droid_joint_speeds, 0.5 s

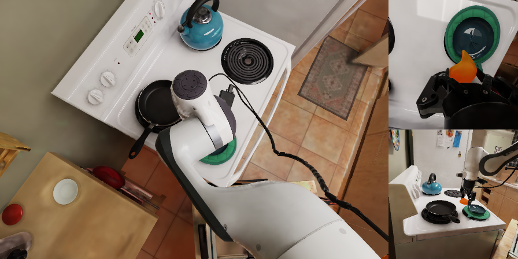R joints -31 -16 66 -134 13 129 -43, 405 280 86, 4 -4 -100, -93 37 -5, 81. Camera 225 300 749, 22 -2 -97, -6 -100 1

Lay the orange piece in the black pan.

[0.58, 0.93, -0.32, 0.56, -1.03, -0.25, 0.75, 0.28]
